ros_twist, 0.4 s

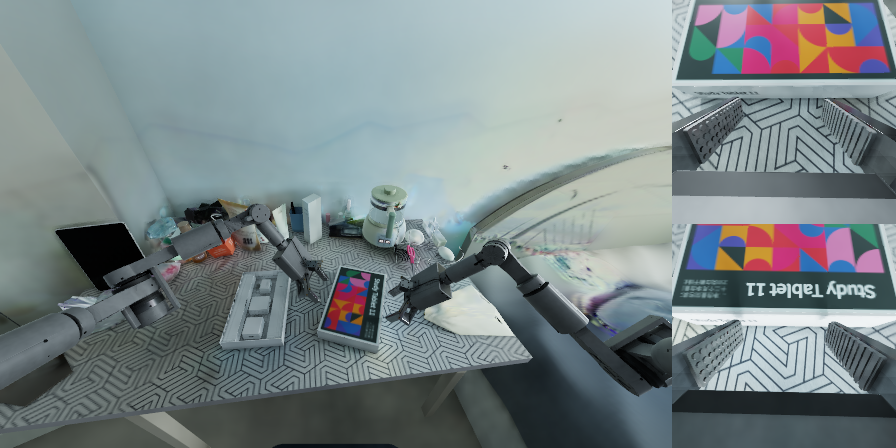R 473 -165 42, 16 56 -82, 96 -26 1, 81. L 531 43 44, -15 -56 -82, -96 27 -1, 79. Base. Camera 55 0 650, 81 0 -58, 0 -100 0

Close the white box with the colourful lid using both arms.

right_twist: {linear: {x: 0.001, y: 0.011, z: -0.047}, angular: {x: 0.01, y: 0.01, z: 0.01}}
right_gripper: {position: 0.081}
left_twist: {linear: {x: 0.001, y: -0.011, z: -0.046}, angular: {x: 0.00, y: 0.00, z: 0.00}}
left_gripper: {position: 0.081}
cmd_vel: {linear: {x: 0.000, y: 0.000}, angular: {z: 0.000}}
